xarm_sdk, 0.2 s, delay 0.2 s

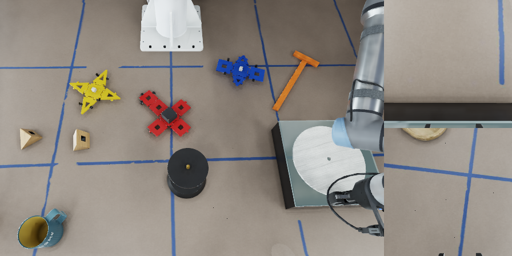R 468 -780 209, -3 0 -100, 11 -99 0, 40. L 768 484 87, 0 0 -100, -3 -100 0, 56. Camera 846 8 819, -41 7 -91, 5 100 5
right.set_servo_cartesian([467.7, -780.4, 208.5, -179.7, 1.8, 6.4])
right.set_gripper_position(389)
left.set_servo_cartesian([767.7, 484.4, 87.4, -179.9, 0.1, -1.7])
left.set_gripper_position(543)

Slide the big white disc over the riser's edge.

right.set_gripper_position(383)
left.set_servo_cartesian([754.9, 485.4, 89.1, -179.9, 0.1, -1.7])
left.set_gripper_position(541)
